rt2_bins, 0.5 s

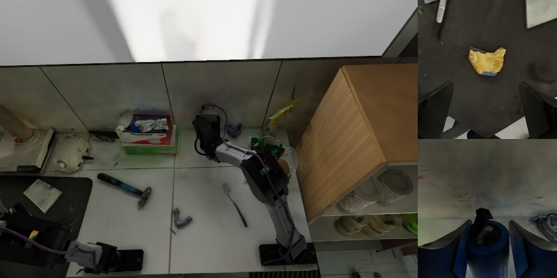R 526 -43 76, 92 -5 -39, -5 -100 1, 48. L 93 621 78, 32 27 -91, 65 -76 1, 87. Camera -91 -28 991, 51 -1 -86, -4 -100 0

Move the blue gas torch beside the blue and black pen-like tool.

0 103 138 162 129 123 141 242 128 128 128 128 128 128 1
